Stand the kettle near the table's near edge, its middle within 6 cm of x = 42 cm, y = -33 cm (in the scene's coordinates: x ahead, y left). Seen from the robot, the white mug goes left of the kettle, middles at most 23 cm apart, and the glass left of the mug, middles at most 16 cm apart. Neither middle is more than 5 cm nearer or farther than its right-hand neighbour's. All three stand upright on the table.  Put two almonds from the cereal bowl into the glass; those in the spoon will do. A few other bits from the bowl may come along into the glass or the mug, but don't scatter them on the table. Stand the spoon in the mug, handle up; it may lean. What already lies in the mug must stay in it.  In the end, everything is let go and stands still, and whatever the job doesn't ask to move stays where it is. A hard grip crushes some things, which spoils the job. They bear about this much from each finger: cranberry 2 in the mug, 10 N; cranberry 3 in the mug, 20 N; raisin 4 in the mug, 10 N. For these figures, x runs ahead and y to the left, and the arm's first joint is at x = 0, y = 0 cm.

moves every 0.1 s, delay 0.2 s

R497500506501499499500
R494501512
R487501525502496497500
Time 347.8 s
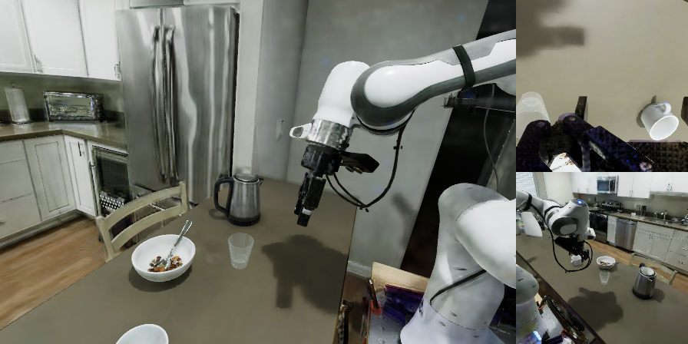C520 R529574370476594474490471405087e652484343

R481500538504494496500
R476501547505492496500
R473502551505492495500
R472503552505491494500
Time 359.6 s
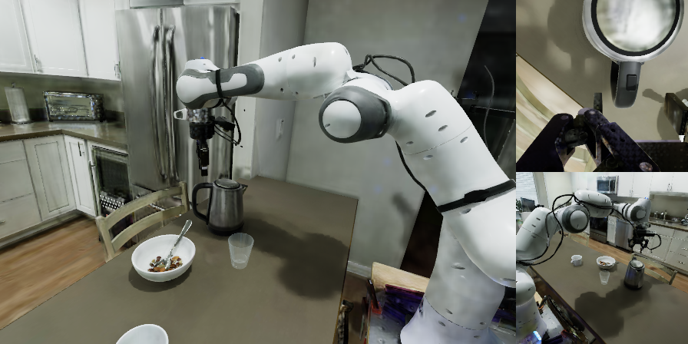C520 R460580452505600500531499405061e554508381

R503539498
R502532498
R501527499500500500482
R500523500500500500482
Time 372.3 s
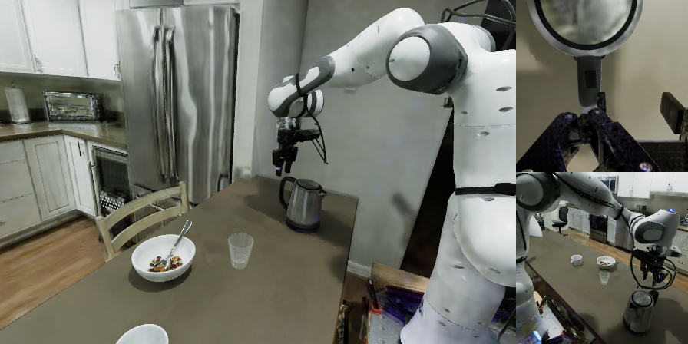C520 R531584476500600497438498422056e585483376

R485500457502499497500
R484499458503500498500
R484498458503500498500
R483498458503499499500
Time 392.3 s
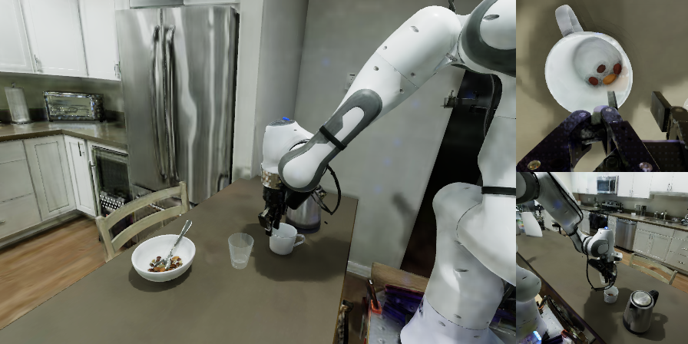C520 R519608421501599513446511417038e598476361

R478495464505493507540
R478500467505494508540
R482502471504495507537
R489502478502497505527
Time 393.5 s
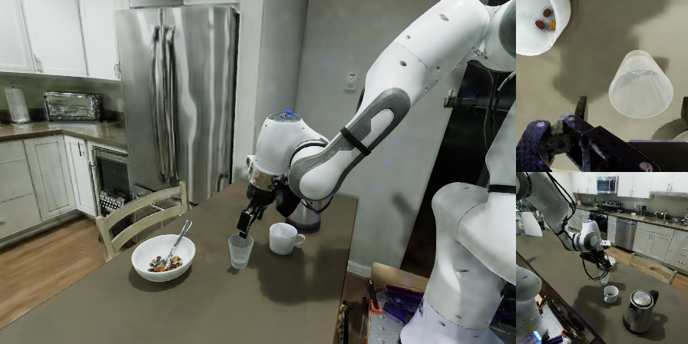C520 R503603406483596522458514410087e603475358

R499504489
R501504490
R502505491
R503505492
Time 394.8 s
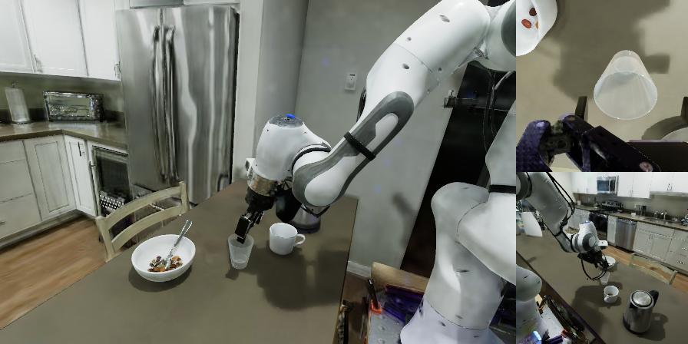C520 R502604403481596522458513410087e603475358

R501499501
hold
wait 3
R504504498
R507508497
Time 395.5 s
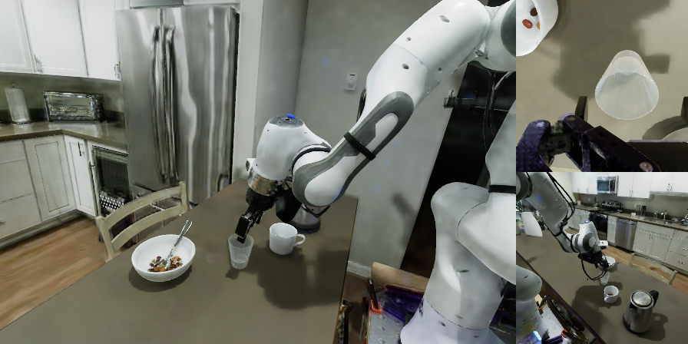C520 R502604403481596522458513410087e603475358

R506522500
R503535505
R499542509
R491543515
R483540519
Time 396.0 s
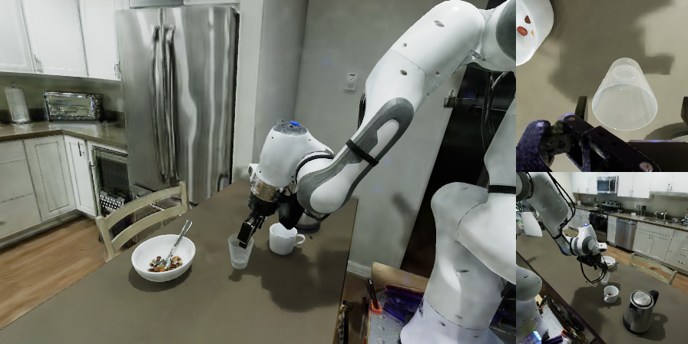C520 R504610402480596522458512410087e599475359

R477530521
R473522521
R476514517
R481510513
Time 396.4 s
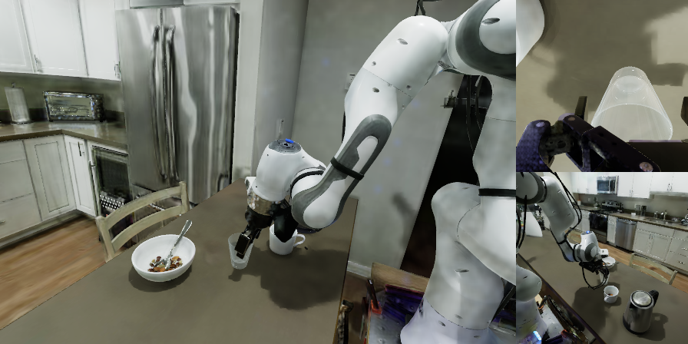C520 R501618405480596522458512410087e589478360

R487507509500499499460
R492506507500499499460
R494505505500499499460
R495505505500499499460
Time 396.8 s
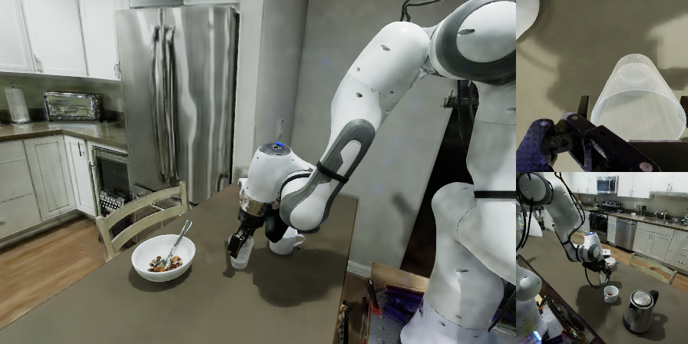C520 R497620407481595523457513410079e584480360

R495505505500499499460
R495505505500499499460
R495505505
R495505505
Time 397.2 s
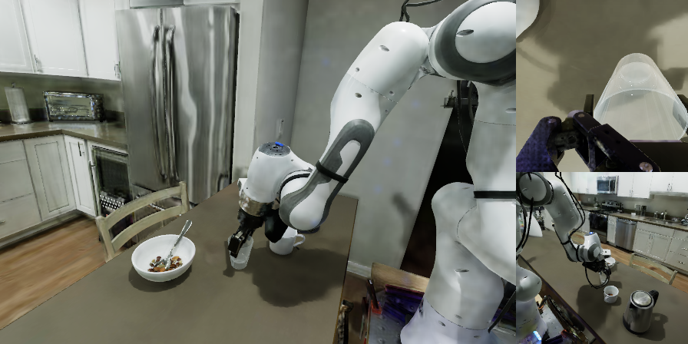C520 R497620407481595523458513410075e583480360

R496505504
R497505503
R500500501
R502494499
R505482498
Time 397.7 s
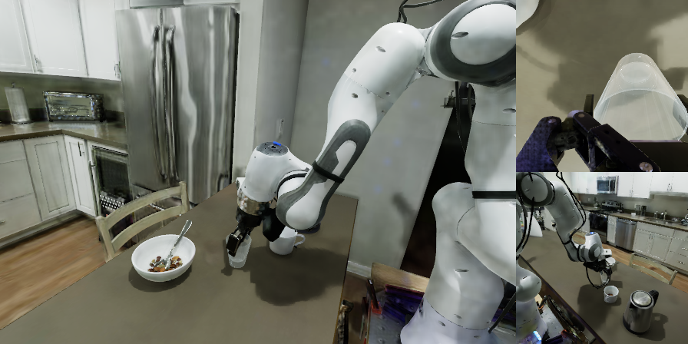C520 R495620409480595523458513410075e583480361

R506470497
R507466497
R507464496
R508472495
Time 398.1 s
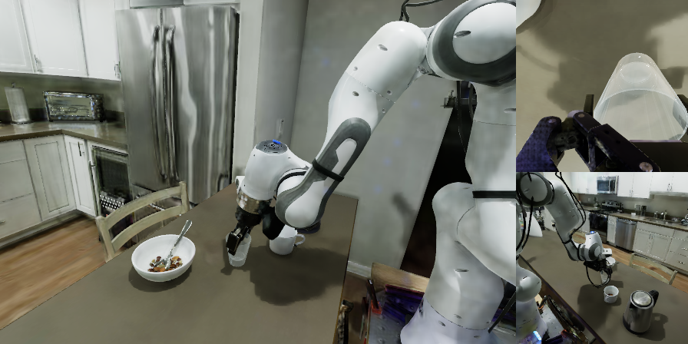C520 R495617409481595523458514410075e584479360

R508481495
R508488495
R509492495
R509493494
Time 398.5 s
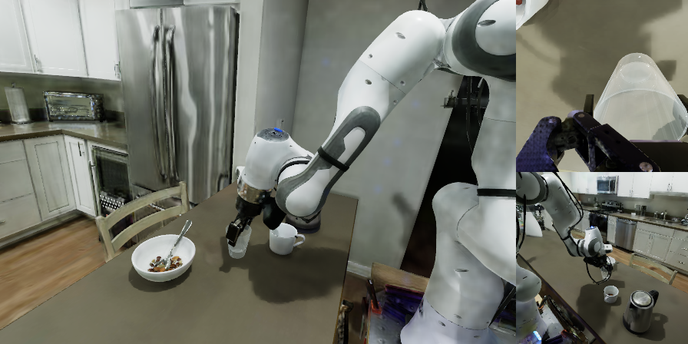C520 R495612409480595524458514410075e589478360

R509493494
R508493494
R508493495
R509493495
R509493495
R509493495
R509493495
R508493495
R507493495
R505494496
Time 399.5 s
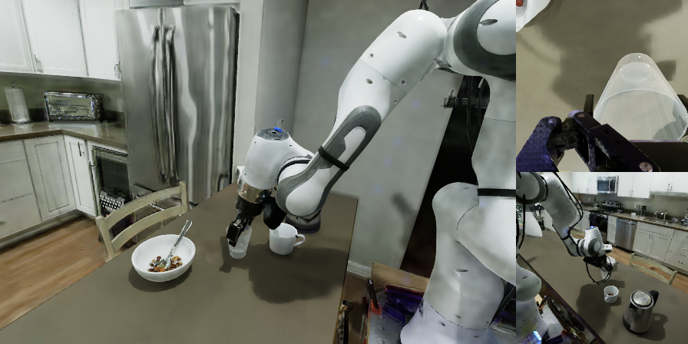C520 R496612409481595524458514410075e589478360

R504496497
R504497498
R503498498
R502498499
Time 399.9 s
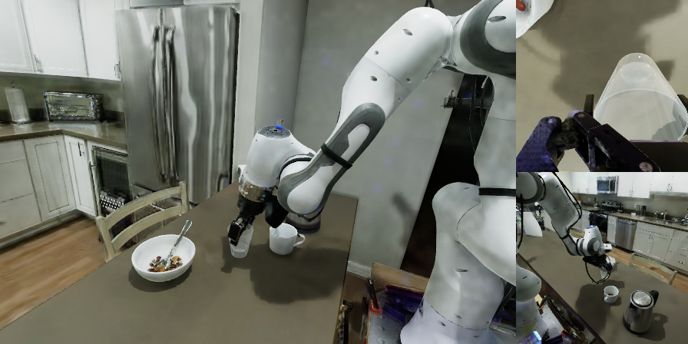C520 R497610408481596523458513410075e591477359

hold
hold
hold
hold
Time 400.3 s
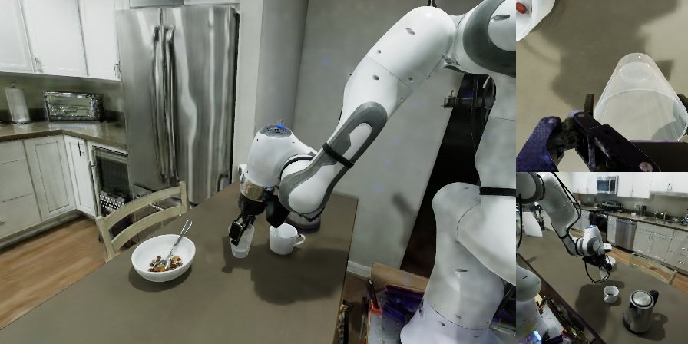C520 R497610408481596523458513410075e592477359

R505499498500504500490
R509499497500508500490
R518499494500516501490
R524499491501522501490
R529499489501526501490
R532498489501527501490
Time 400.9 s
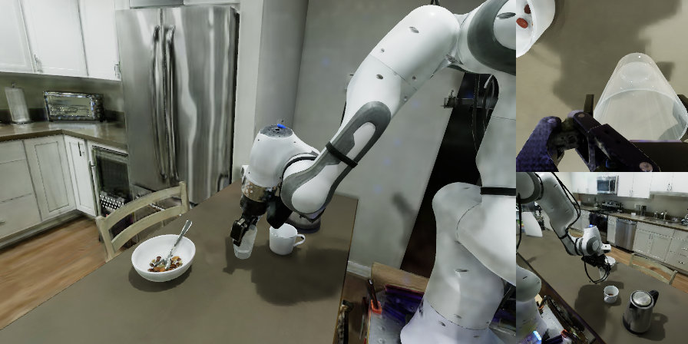C520 R501610407485596524448513415075e595476359

R532497489501528501490
R532497490501528501490
R532501491502528501490
R531505491502528501490
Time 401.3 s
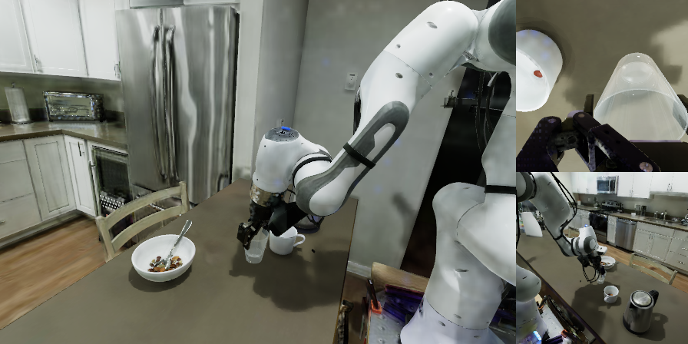C520 R511611403492596526427513432075e600475358

R522505495502520501490
R515511497502514501490
R509515500503510501490
R507517501503508501490
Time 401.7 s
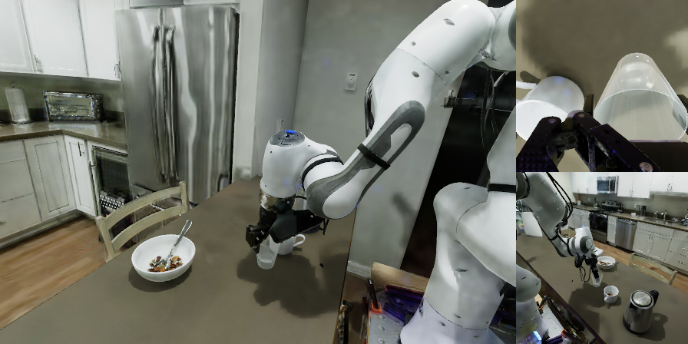C520 R518612400498596527414513450075e604474357

R504518501502507501490
R501518501502506501490
R497515502502504502490
R494514502502502502490
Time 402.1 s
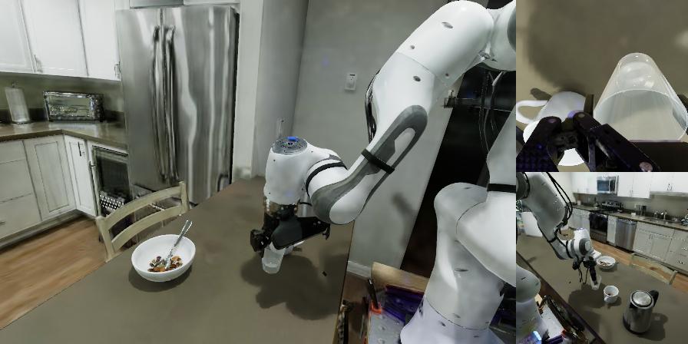C520 R522615399501596528412514456075e603474357

R493514503501501503490
R493515503501501503490
R493516503
R493515502
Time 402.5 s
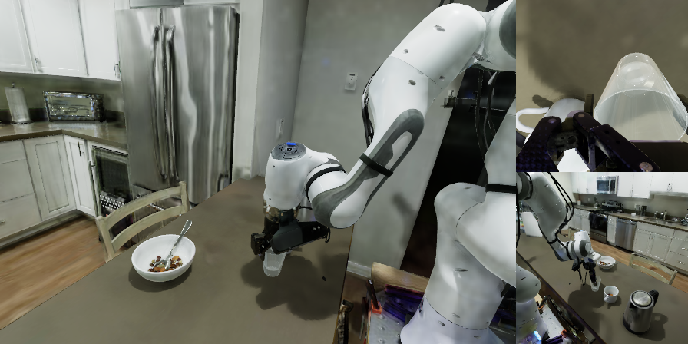C520 R522618399502596529411515458075e601475357

R493512502
R493509502
R493507502
R493507502
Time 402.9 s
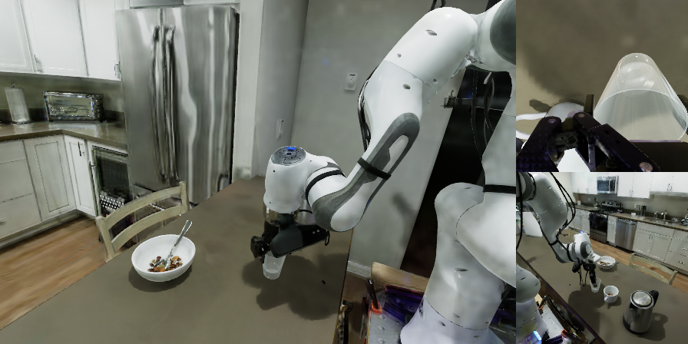C520 R522620399502596529410514458075e599475358

R493507502
R494507502
R496507502
R498507501
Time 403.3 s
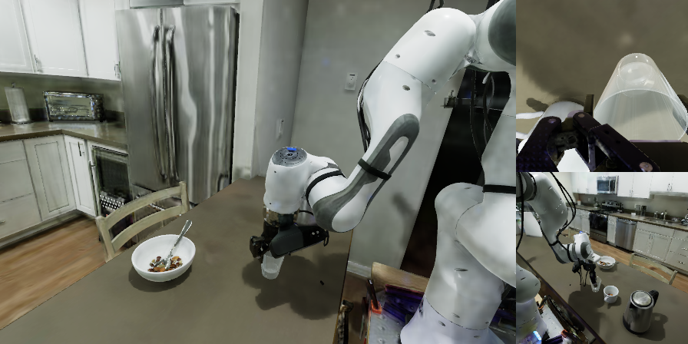C520 R521620400500596529410513458075e598475358

R499507501
R500507500
R500507500
R500507500
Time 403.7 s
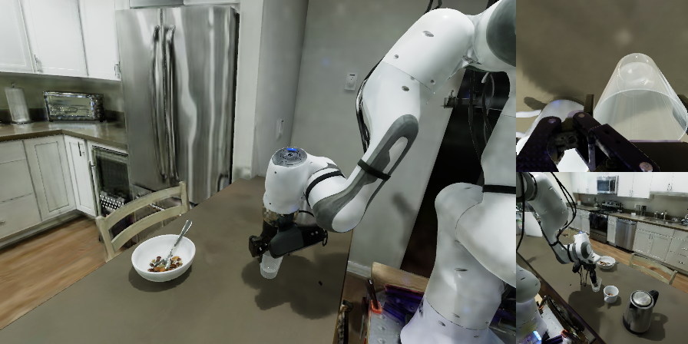C520 R521620400499595530410512458075e598475358

R500507500
R500507500
R500507500
R500507500
R500507500
R500507500500500499514
R500507500500500499512
R501507500499500499512
R500505500499500499506
hold
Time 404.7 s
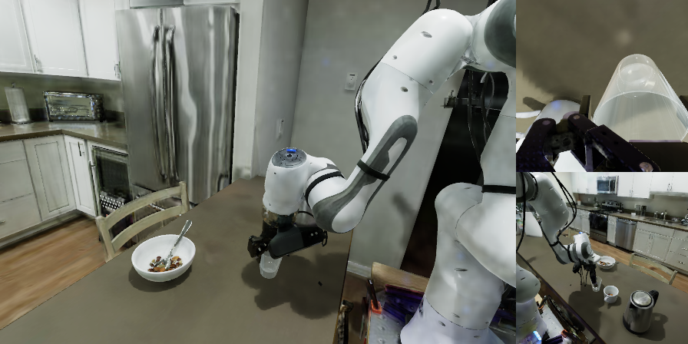C520 R521621400500596530410513458088e597475358

R498498501
R497497502
R498497501
R498497501
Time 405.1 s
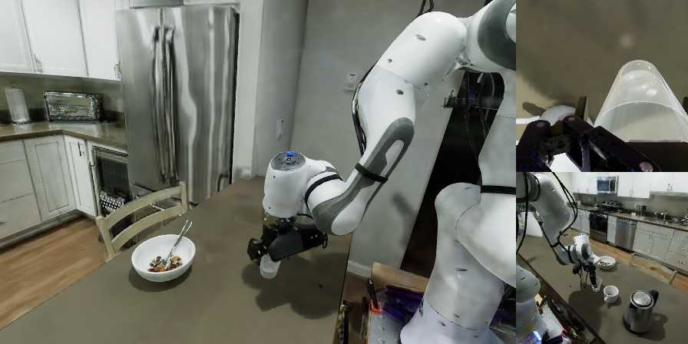C520 R521622400500596529410513458087e596476358

R498497501
R498497501
R499493496
R501489491
R502470484
R503451477
R490443484494505500500
R477442493488508500500
R467458504483511500500
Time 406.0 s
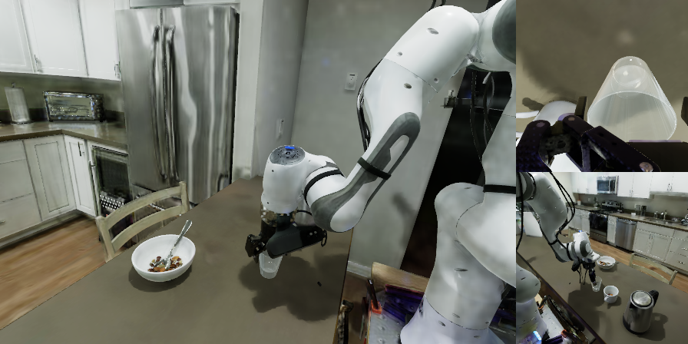C520 R519615396500596529409512460087e600475357

R462476512481512500500
R459492514480512499500
R457502515480511498500
R454505514480511497500
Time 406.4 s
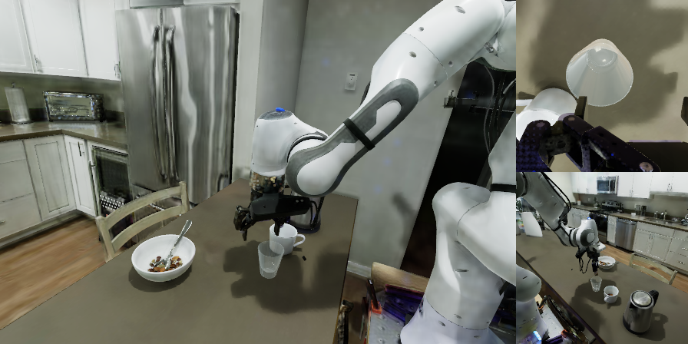C520 R510603398498599514405503470087e604474357

R452505514480511497500
R451503513479511498462
R450501514479511499462
R450500515479511499466
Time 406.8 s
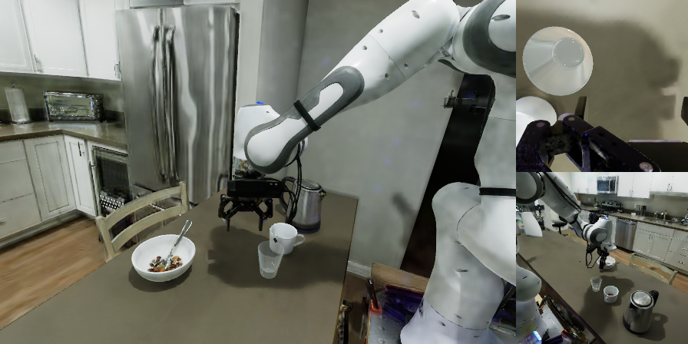C520 R496604404498600493401497486084e588479360

R450499516479511500476
R449499515478511500486
R448498514478511501500
R447498513478511501500
